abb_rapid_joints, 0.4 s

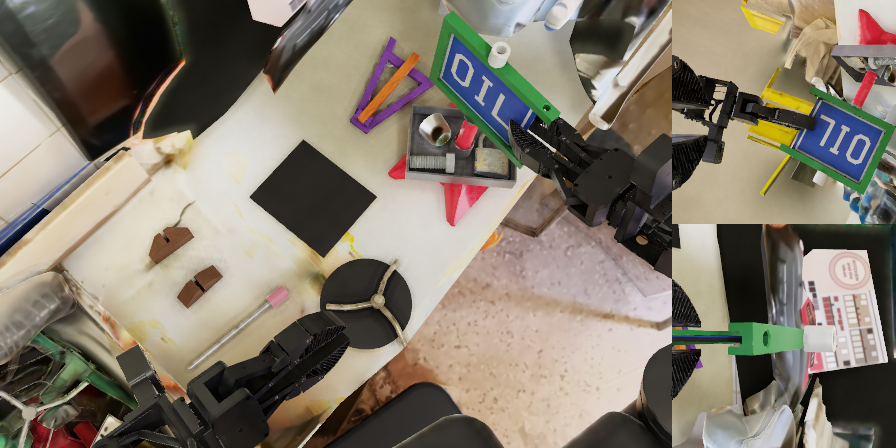R joints -71 -122 127 -132 -57 -36 -15, 335 -419 229, 97 9 -25, 9 -100 1, 15. L joints 6 29 -15 -140 166 21 60, 244 -57 315, 5 -98 -17, 47 -12 87, 19. Camera 146 6 1040, 25 -18 -95, -57 -82 0
T_ROB_R: MoveAbsJ [-70.7,-121.9,127.4,-132.1,-57.5,-36.2,-14.6], vmax, fine, tool0;
T_ROB_R: g_MoveTo 15.1;
T_ROB_L: MoveAbsJ [6.2,28.8,-15.4,-140.5,165.7,20.8,60.0], vmax, fine, tool0;
T_ROB_L: g_MoveTo 18.6;

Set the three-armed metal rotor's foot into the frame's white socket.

T_ROB_R: MoveAbsJ [-69.2,-125.4,130.4,-132.3,-54.8,-39.5,-12.7], vmax, fine, tool0;
T_ROB_R: g_MoveTo 17.7;
T_ROB_L: g_MoveTo 19.6;
